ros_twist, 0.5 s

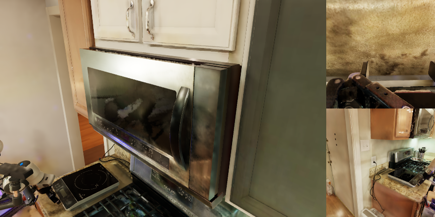R 230 -352 18, 39 -1 -92, 10 99 3, 88. Camera -126 -1543 1008, 70 62 -35, 67 -74 0

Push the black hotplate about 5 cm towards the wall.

twist: {linear: {x: 0.003, y: 0.001, z: -0.003}, angular: {x: 0.01, y: 0.02, z: -0.01}}
gripper: {position: 0.088}
